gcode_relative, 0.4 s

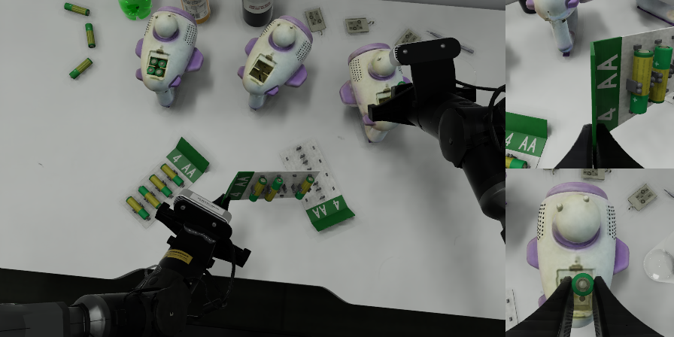R 423 -220 183, 56 16 -81, 30 -95 2, 12. L 231 33 130, 76 -25 -60, -38 -92 -10, 1. Camera 101 -30 863, 25 3 -97, 12 -99 0

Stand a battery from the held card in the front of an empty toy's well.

T1 G91 G1 X1.9 Y-0.1 Z-2.1 A0.0 B0.0 C0.0 S6.0
T2 G91 G1 X0.0 Y0.0 Z0.0 A0.0 B0.0 C0.0 S0.0
